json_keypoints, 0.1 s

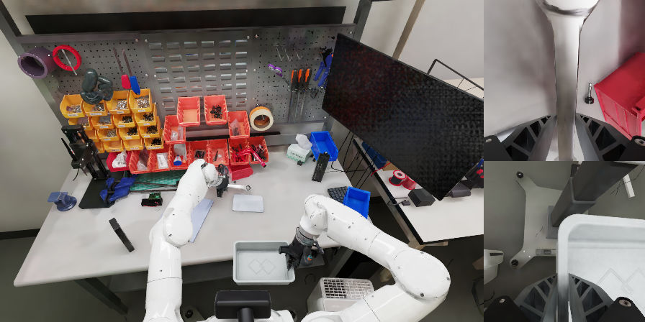R 284 -182 85, -30 24 -92, -2 97 25, 8. L 714 72 52, 45 -32 -83, 86 -9 50, 17. Camera -104 7 1058, 70 0 -71, 0 -100 0
{"right": {"points": [319.9, -210.3, 195.5, 284.1, -195.4, 81.1, 283.7, -168.6, 88.0]}, "left": {"points": [660.3, 110.7, 152.4, 729.9, 70.4, 61.4, 698.0, 73.6, 43.1]}}

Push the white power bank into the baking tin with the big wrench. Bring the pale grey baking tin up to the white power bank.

{"right": {"points": [310.3, -193.9, 175.3, 271.5, -179.9, 62.2, 269.2, -160.6, 67.1]}, "left": {"points": [660.9, 110.7, 152.2, 723.2, 71.2, 57.0, 705.9, 73.0, 47.1]}}
